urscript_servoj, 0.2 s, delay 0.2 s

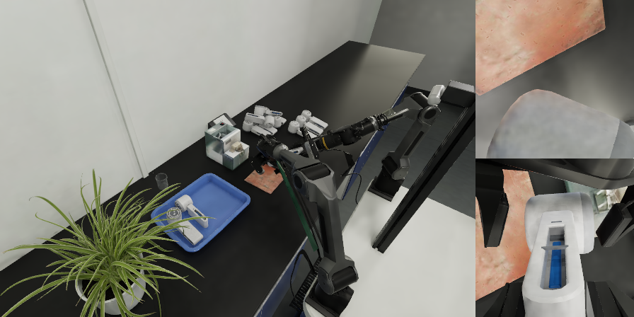R joints 44 89 -52 -61 23 10, 343 -70 171, 77 22 -60, 64 -19 75, 20. L joints -28 126 -101 -37 49 -77, 424 -42 106, 19 -59 -79, 88 -25 40, 96. Camera 0 741 842, 48 -60 -64, -78 -62 0
servoj([0.7642, 1.5469, -0.9121, -1.0727, 0.4063, 0.1705]) # right
rq_move(201) # right
servoj([-0.4858, 2.1955, -1.7591, -0.6387, 0.8576, -1.3438]) # left
rq_move(2) # left

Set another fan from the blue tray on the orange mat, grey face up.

servoj([0.7963, 1.5449, -0.8937, -1.1545, 0.4400, -0.7774]) # right
rq_move(255) # right
servoj([-0.4858, 2.1929, -1.7552, -0.6387, 0.8446, -1.3377]) # left
rq_move(1) # left
